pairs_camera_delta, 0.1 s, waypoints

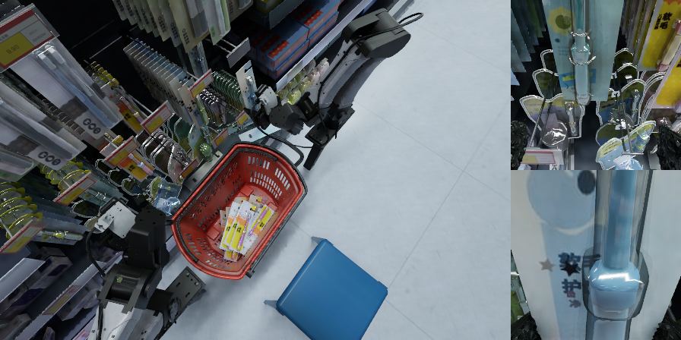R -11 -226 864, -74 -48 47, 62 -76 20, 60. L -333 109 638, -68 -41 61, 67 -69 27, 83. Camera 1239, 0 -36 -93

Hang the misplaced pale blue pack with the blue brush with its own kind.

R: position x=-2 y=-2 z=+1 rotation rx=-0.9 ry=-0.4 rz=-4.0 grip=-40 | L: position x=+0 y=+0 z=+0 rotation rx=-0.2 ry=-0.3 rz=+0.7 grip=+1
